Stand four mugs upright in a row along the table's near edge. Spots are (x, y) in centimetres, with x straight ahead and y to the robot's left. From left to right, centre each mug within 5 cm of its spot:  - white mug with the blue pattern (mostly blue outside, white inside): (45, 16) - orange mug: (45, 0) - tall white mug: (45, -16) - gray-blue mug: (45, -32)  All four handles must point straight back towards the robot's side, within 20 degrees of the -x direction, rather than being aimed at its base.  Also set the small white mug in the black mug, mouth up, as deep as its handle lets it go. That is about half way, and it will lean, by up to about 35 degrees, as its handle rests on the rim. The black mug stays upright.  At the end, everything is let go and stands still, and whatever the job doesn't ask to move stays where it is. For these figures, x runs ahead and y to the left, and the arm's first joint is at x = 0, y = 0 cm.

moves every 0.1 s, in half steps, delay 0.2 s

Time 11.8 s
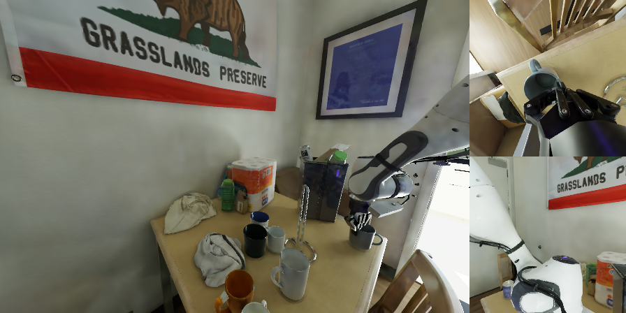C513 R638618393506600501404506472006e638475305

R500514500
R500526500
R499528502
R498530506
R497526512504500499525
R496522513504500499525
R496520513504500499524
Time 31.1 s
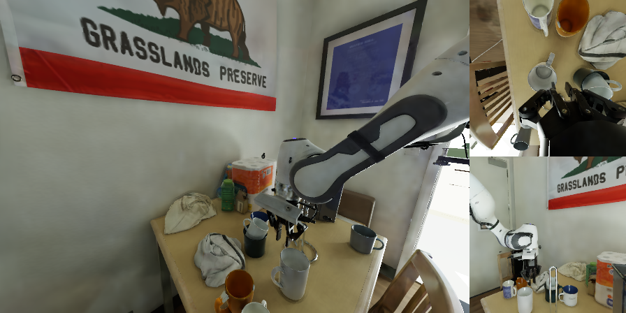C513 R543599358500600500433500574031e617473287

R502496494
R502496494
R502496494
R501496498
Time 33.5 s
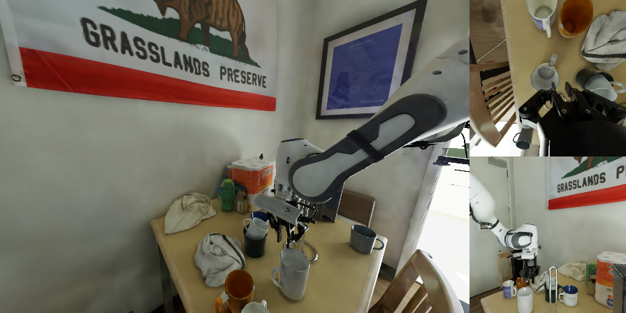C513 R544600356502600498434503575031e616473288

R498566501
R496550501
R493528502502500507500
R493514502502500507500
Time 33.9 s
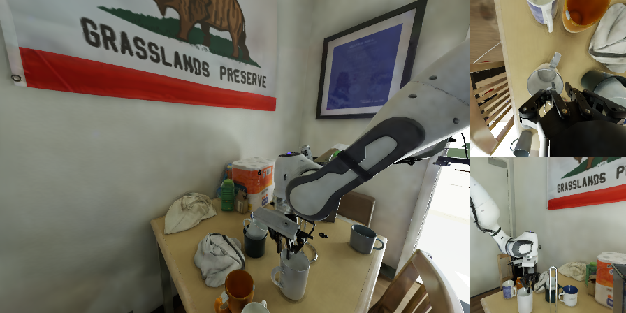C513 R545611356504600498434504575031e612477290

R494506500502500507495
R494502500502498507495
R496502499501498504491
R496504499501498504494
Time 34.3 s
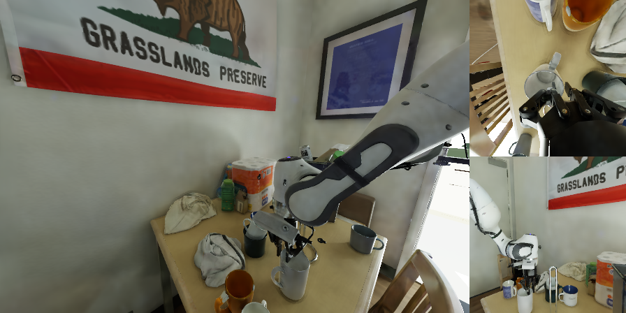C513 R544614357503600498434504575028e611478291

R499504498501498504475
R499504496501498504480
R502504494499498502483
R504502495499498502493
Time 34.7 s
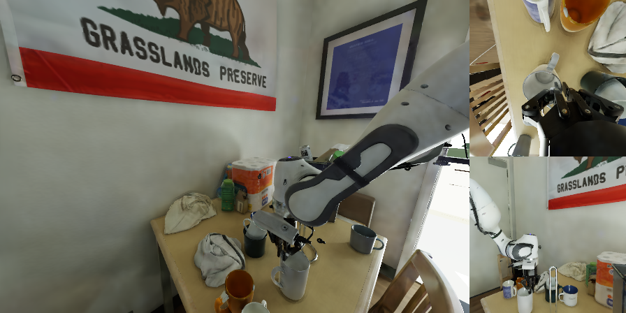C513 R544614357502600499434502575012e611478291

R504502495500500500493
R504502495500500500493
R504502495
R504502495
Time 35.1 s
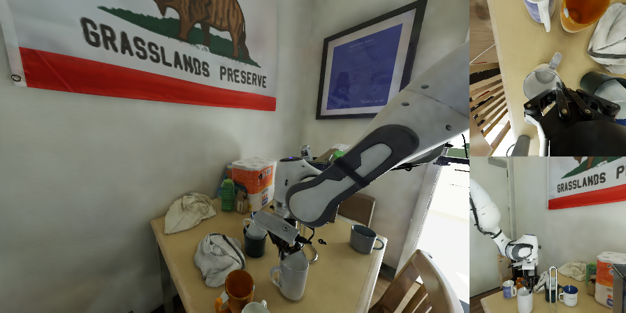C513 R544614357501600499433501575007e611478291

R504502495
R504502495
R504484495500498500493
R504466495500496500493
R510446493500480500493
R517424490500464500493
R534414489500452500493
R551412490499446498493
R570420489499444496493
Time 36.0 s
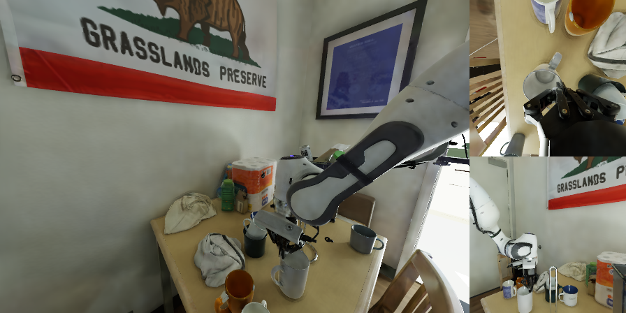C513 R543610357500600500424500565007e613476290

R580430488499444496493
R587442487499444496493
R589450486500442494493
R589454486502442494493
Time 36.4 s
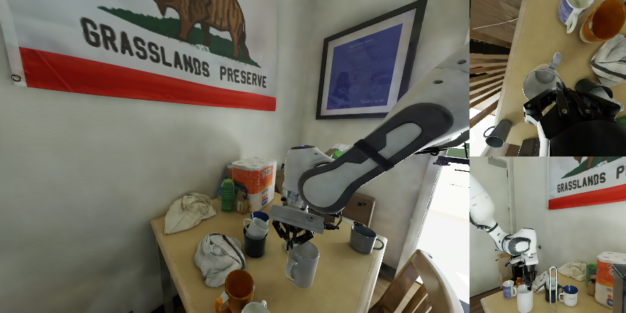C513 R550604356499600499410500544007e619472287

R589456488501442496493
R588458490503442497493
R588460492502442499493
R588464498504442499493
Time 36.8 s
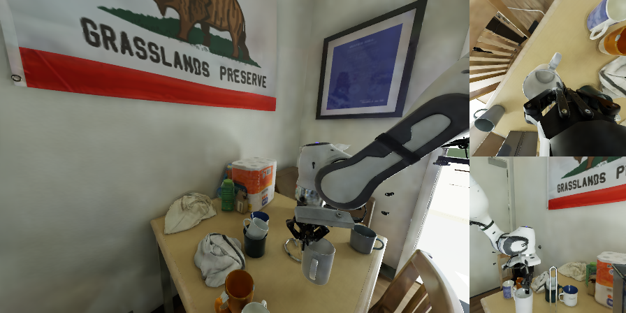C513 R562602355501600498401501517007e626468284

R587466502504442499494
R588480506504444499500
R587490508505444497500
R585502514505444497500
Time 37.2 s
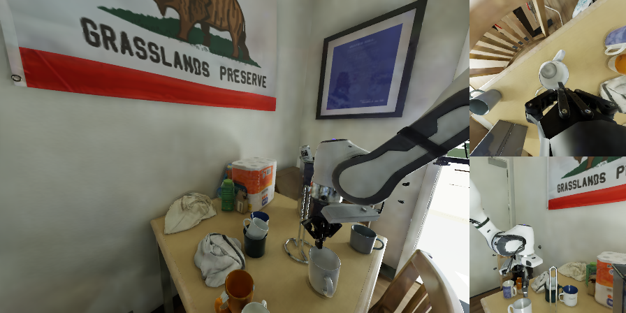C513 R573599354500600498401500488000e633464281

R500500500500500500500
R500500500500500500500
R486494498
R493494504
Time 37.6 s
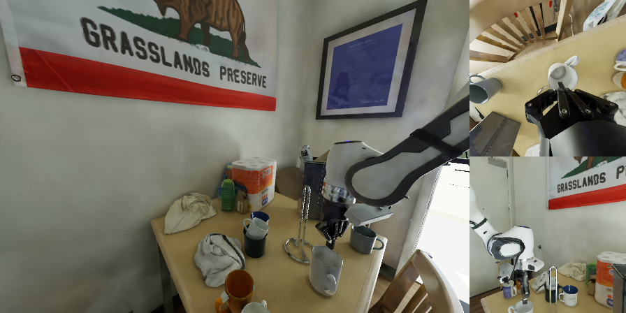C513 R581600355500600498404500471000e636463280

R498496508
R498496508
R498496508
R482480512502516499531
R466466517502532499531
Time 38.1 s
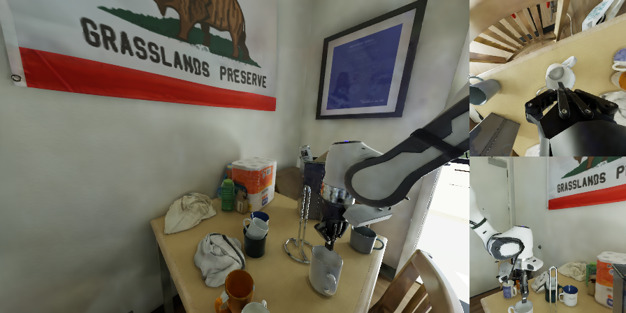C513 R580600354500600498405500470000e636463279

R446470514502546499528
R438480507501552496518
R443510502500554494508
R454538501498556493500
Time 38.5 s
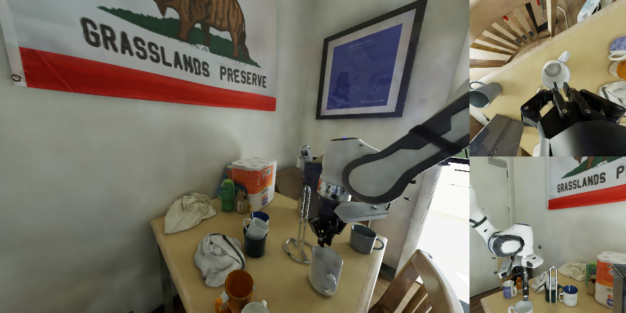C513 R576598355498600500401499484027e635463279

R471568506498548491500
R484588512500540494500
R491576516502528494500
R495564517502518494500
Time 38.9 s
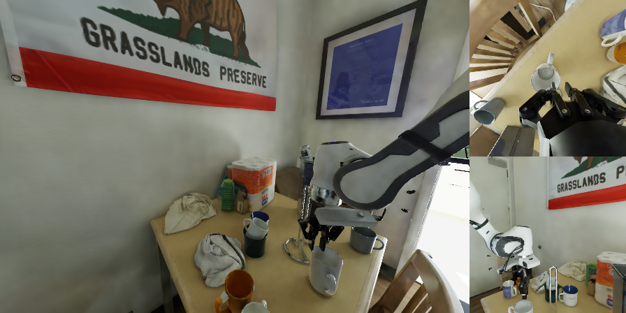C513 R569602354499600500400499509031e631465282

R493546517501510496500
R493526517501506496500
R493512517
R494504515
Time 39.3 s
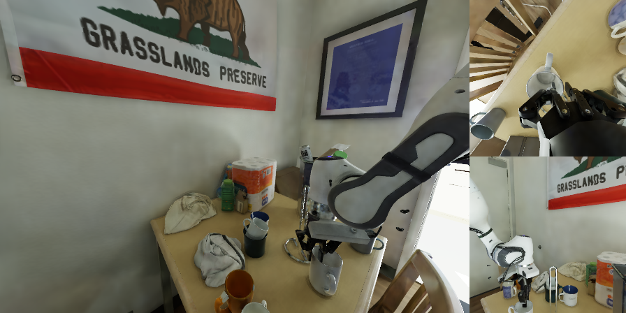C513 R570612354501600499401501516031e626469287

R494500513
R494500513502504499490
R495500511502504499490
R495502509501504498472
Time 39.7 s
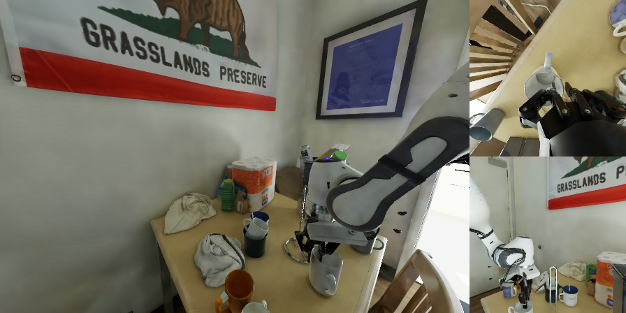C513 R569613354501600499401501517029e624470288

R498502508501502498480
R501502504501500498483
R501502502501500498493
R504500499501498498494
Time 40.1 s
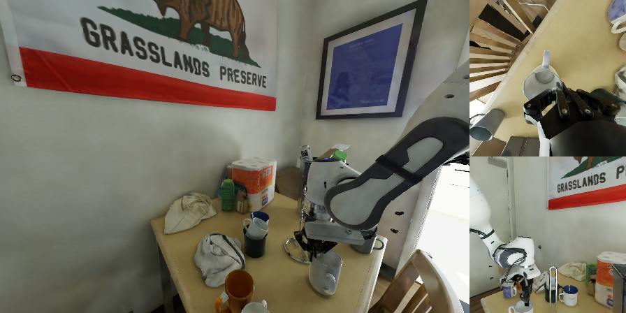C513 R568613355501600500402501519007e624470288

R504500499501498498494
R504500499
R504500499
R504500499
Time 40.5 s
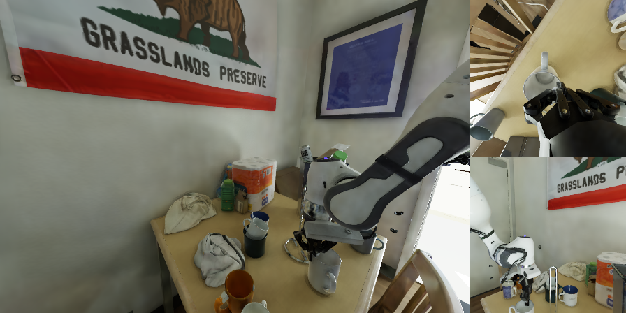C513 R568613355501600500402501519006e624470288

R504500499
R506484502
R506466500
R513446498498490499494
R520426495498478499494
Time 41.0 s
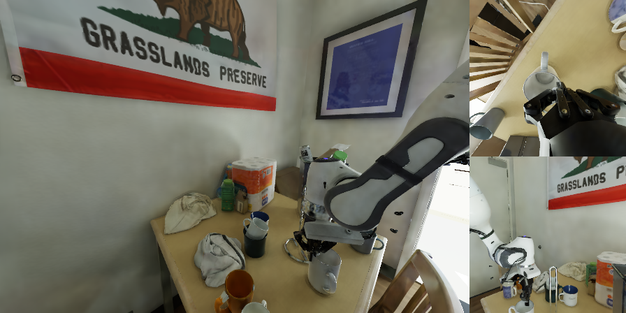C513 R568613356501600501402501518006e624470288

R537418494498464499494
R555418495498454499494
R574432496498448501494
R587446494498446501494
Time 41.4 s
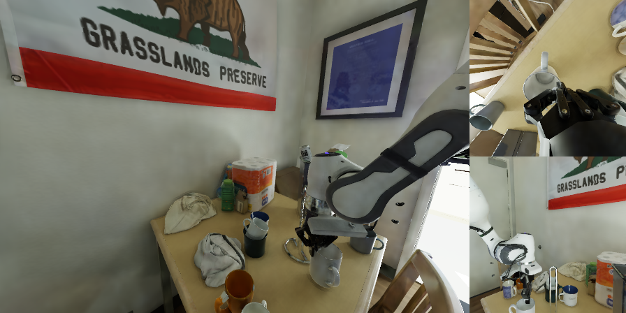C513 R571607357502600501400502506006e627468286

R591458495498446501494
R589466494498446499494
R584474497498446501494
R581480500498446501494
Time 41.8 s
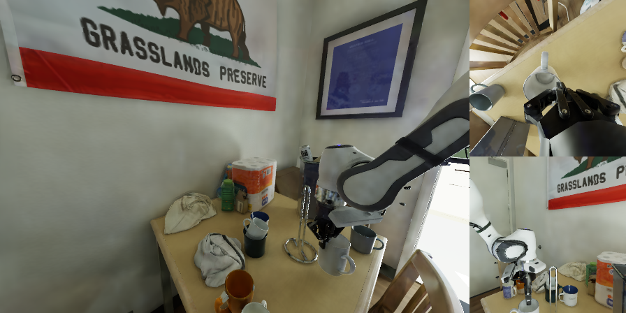C513 R581603359502600501401503484006e633465283

R578488504499446502494
R575494507499446502494
R569500507501448504494
R560502509503452505494
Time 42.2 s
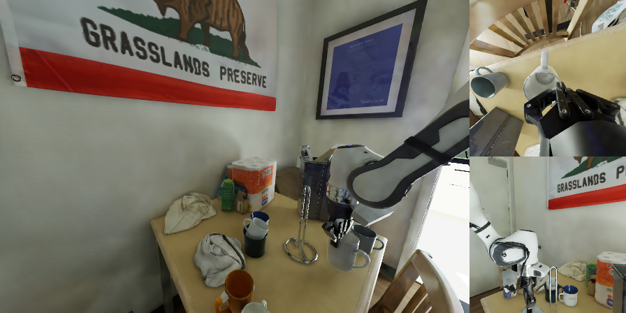C513 R592604361504600500409503459006e636464283

R546500507503462505494
R534500505503470505494
R526500505505474505494
R521502506505478505494
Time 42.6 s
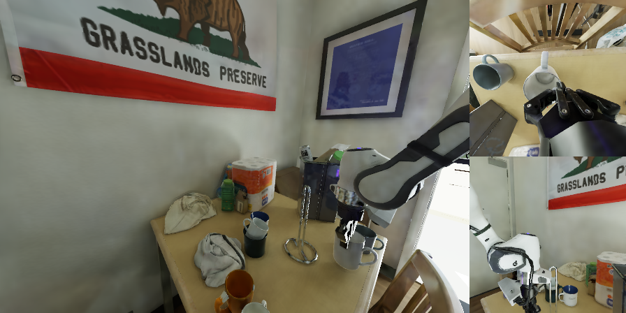C513 R602607363504600499419503441006e638464284

R519502505503482505494
R517500507503484505494
R516500509503486505494
R514500508505486505494
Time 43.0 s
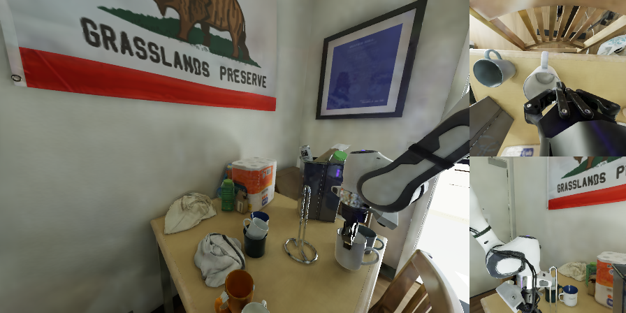C513 R605608364504600500425503434006e638464285

R514500508502486507494
R509496505502490507494
R505492504502494507494
R499488502504496507494
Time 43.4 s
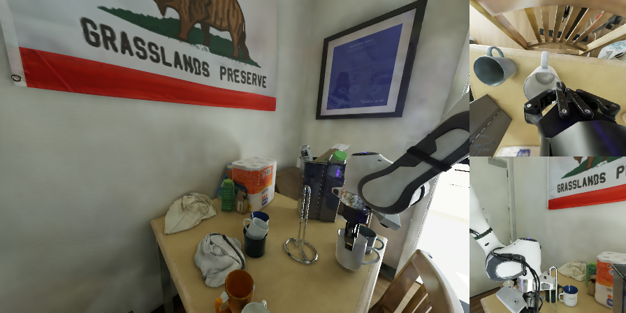C513 R607610365504600500429503430006e638465286

R498488501504496507494
R496488501504498507494
R498488501502498507494
R498488499503498505494
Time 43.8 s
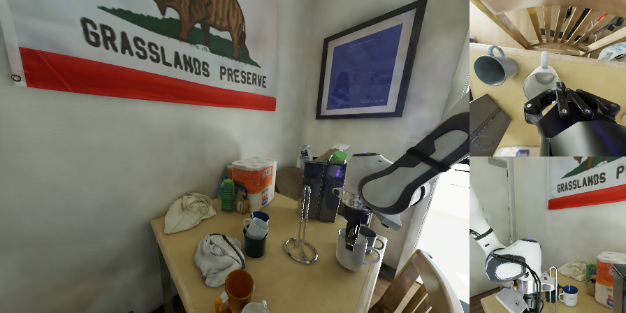C513 R608611365504600500430503429006e638465286

R499488498
R497488495
R498490493
R497492495
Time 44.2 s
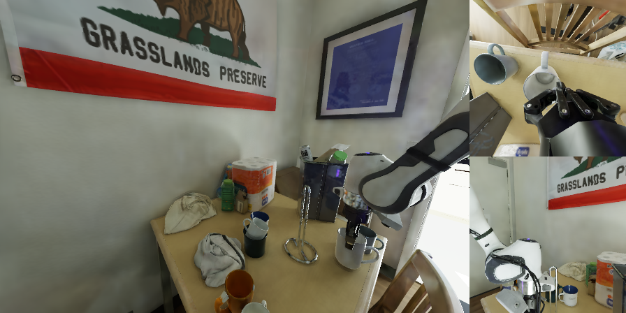C513 R608610366502600501430502428006e639465286

R499496498
hold
hold
hold
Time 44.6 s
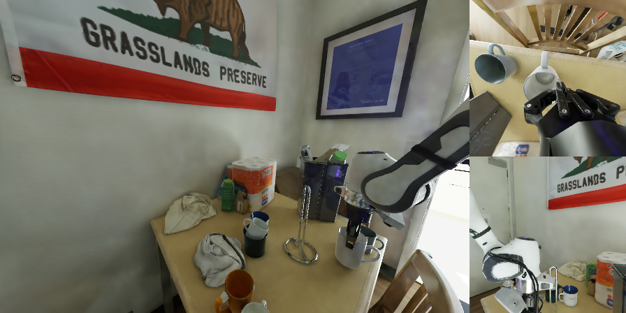C513 R608609365501600502431502428006e640464285

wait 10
R496518505498516499494
R493532510498532499494
R492534512498530499494
R491532516500520500494
R489520516502510501525
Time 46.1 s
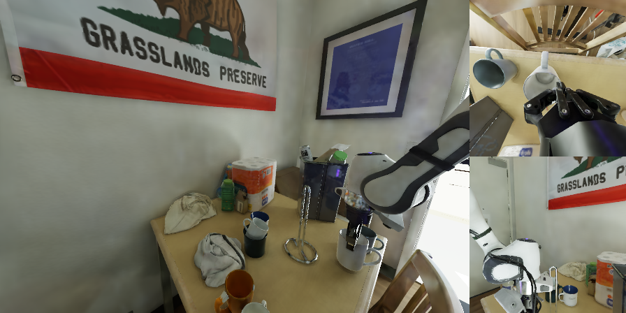C513 R608611364502600500426501433006e639465286

R490510514504506501525
R491508510502504501524
R495510505502504501514
R495510503500504500505
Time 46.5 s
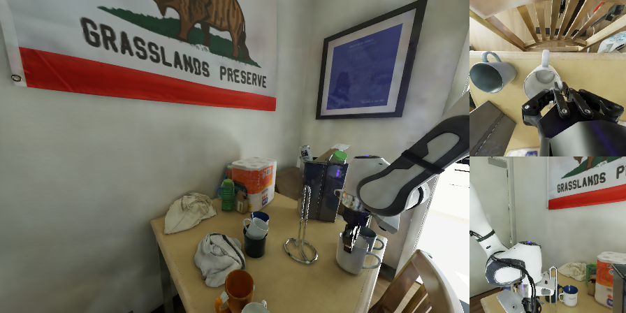C513 R608613366501600500423501437022e638466288

R495512503
R496510501
R496510501
R498506501
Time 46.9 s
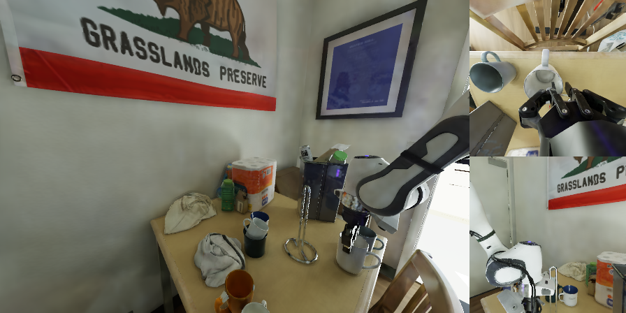C513 R607613366501600500422501438031e637466288

hold
hold
hold
R500480500
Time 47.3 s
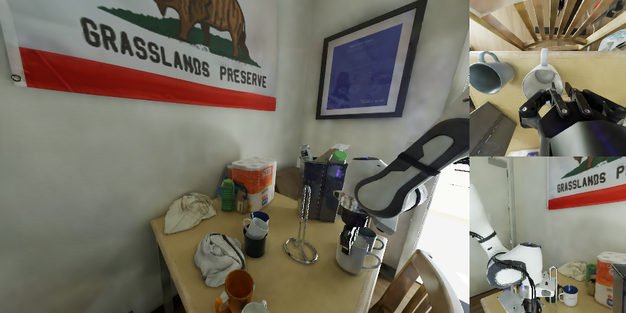C513 R607614366501600500421501438031e636467289

R501462498
R499440496
R501424490
R484420470498494499500
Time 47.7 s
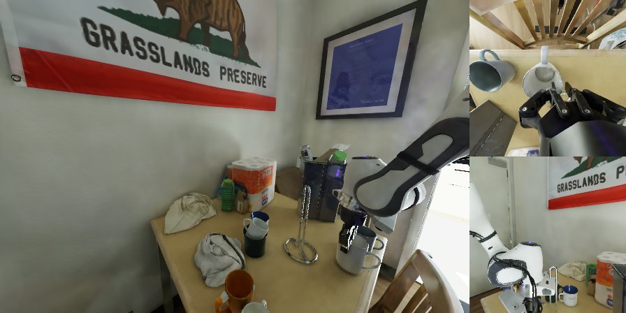C513 R606612368501600501421501438031e637466288

R467422455499490498500
R452428443499488498500
R441446431497486495500
R438462424497486495500
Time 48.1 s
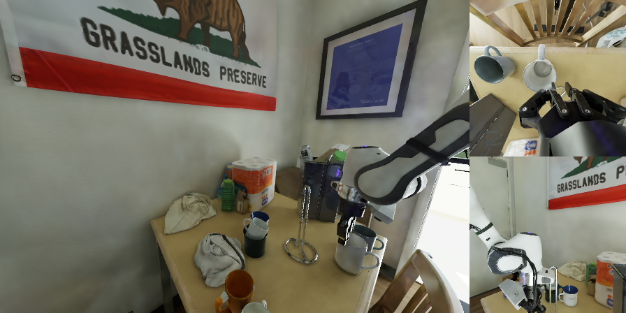C513 R599603366499600502423501436031e639464282

R441474423497484495500
R467484441497488495500
R469488441500488494500
R466490443500488494500
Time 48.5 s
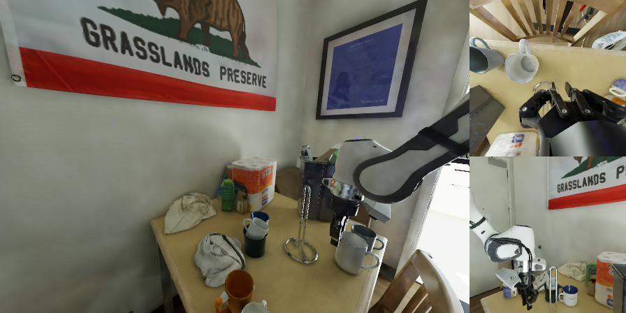C513 R586599357499600501427500431031e639462278

R454490435500488494500
R468490445499490496500
R465492446499490496500
R463494448499488496500
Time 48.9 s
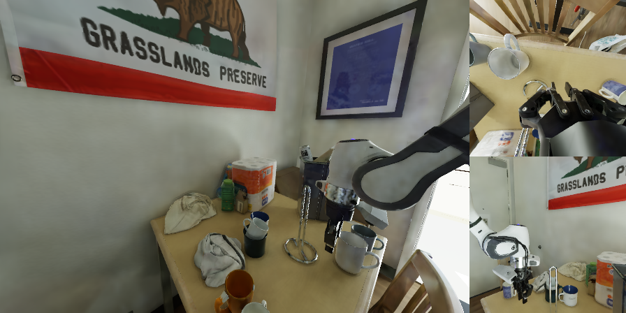C513 R578599352499600501430500428031e638462277

R451496445500488494500
R463496454500490494500
R458498457500490494500
R453502462500488494500
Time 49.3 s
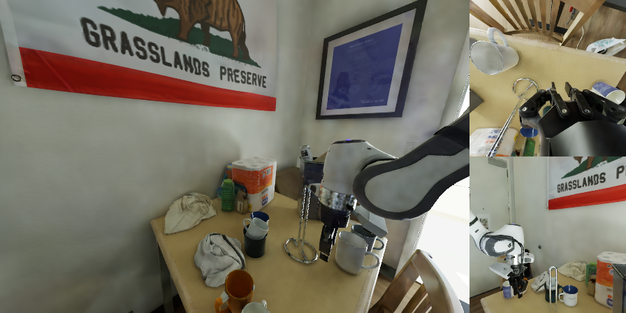C513 R570598344499600501434500425031e636462275

R441506458500486494500
R455506468500488494500
R451510469500488494500
R447510468500488494500
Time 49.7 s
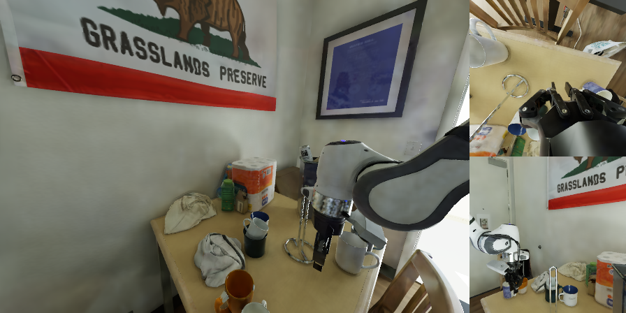C513 R560599337498600501438500421031e634463275

R437512465500488494500
R451510474500490494500
R450510471502490492500
R446512470502488492500
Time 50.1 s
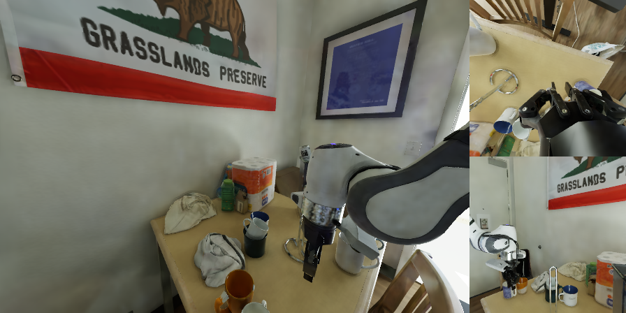C513 R551600331498600501442499418031e629464276

R437512465502486492500
R452508472500490494500
R450510471500490494500
R446510472500488492500
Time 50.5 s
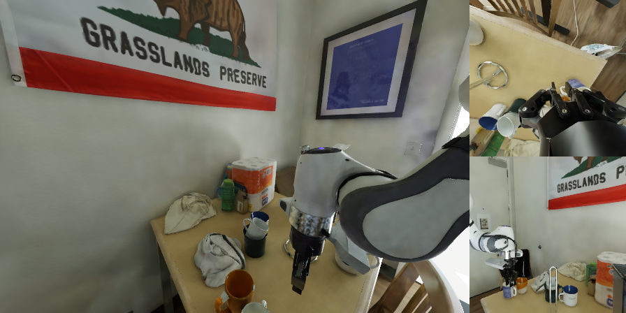C513 R541602325498600501446500416031e624466277

R437510465502486492500
R451508474502488492500
R450510471502490492500
R448510473500488492500
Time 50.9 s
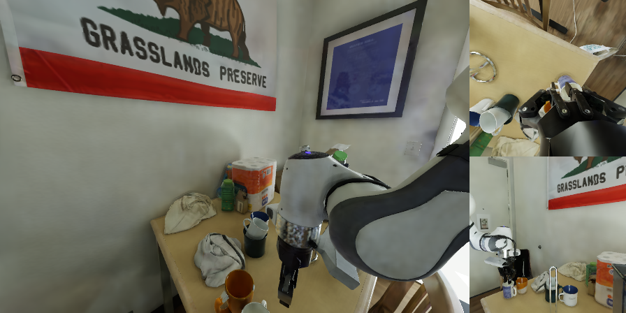C513 R531603319497600501451500413031e619468278

R444510471502488492500
R450508477502490492500
R458508480502490492500
R466508486502492492500
